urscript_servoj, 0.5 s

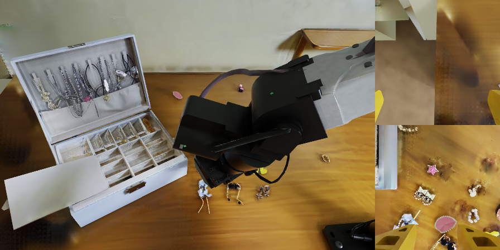R joints 75 93 57 -42 27 44, 151 -116 63, 48 6 -87, 43 -88 18, 36. L joints 13 77 98 -84 7 12, 270 445 304, 46 -1 -89, 0 -100 1, 94. Camera -119 -15 453, 69 -10 -71, -9 -99 4
servoj([1.3087, 1.6313, 0.9865, -0.7282, 0.4750, 0.7686]) # right
rq_move(156) # right
servoj([0.2344, 1.3367, 1.7024, -1.4745, 0.1209, 0.2054]) # left
rq_move(0) # left

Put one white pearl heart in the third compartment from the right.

servoj([1.0985, 1.5009, 0.9467, -0.7583, 0.1581, 0.1678]) # right
rq_move(155) # right
